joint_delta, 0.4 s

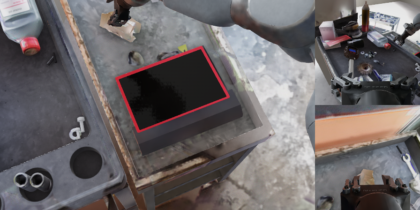R joints -168 -89 84 39 60 -15 -30, 681 43 -127, 30 36 -88, 95 -14 27, 55. L joints 143 -53 -112 -121 -53 35 52, 291 455 174, 73 -33 -59, -38 -92 5, 102. Camera 79 25 865, 31 -6 -95, -18 -98 0

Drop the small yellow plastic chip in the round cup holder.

R538534508577507476518501
